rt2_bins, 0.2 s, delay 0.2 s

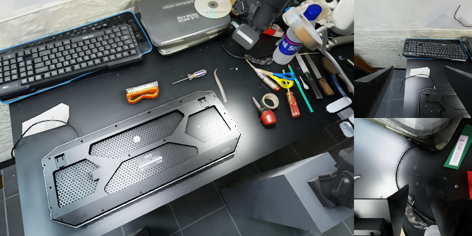R 457 -355 30, 12 15 -98, 45 -89 -8, 31. L 353 315 295, 77 1 -64, 2 -100 2, 86. Camera 125 30 493, 36 -16 -92, -40 -91 1

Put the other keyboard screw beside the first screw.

0 128 128 147 128 128 128 165 128 128 128 128 128 128 0
